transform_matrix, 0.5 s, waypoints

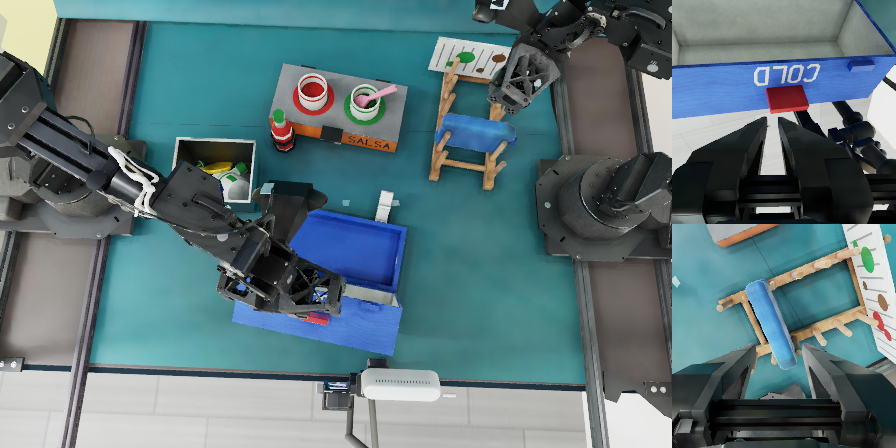R 132 -239 205, 13 22 -97, 87 -50 0, 39. L -217 55 196, -14 -20 -97, -12 -97 22, 8. Camera -277 6 836, 27 0 -96, 4 -100 1
right matrix: 0.485 0.865 0.127 0.132 0.837 -0.501 0.219 -0.239 0.253 0.000 -0.967 0.205; gripper: 0.039
left matrix: 0.983 -0.118 -0.142 -0.217 -0.146 -0.969 -0.201 0.055 -0.114 0.218 -0.969 0.196; gripper: 0.008

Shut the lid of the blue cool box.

right matrix: 0.485 0.865 0.126 0.132 0.837 -0.501 0.218 -0.239 0.252 0.000 -0.968 0.205; gripper: 0.040
left matrix: 0.965 -0.144 -0.221 -0.241 -0.198 -0.949 -0.245 0.049 -0.175 0.280 -0.944 0.188; gripper: 0.007
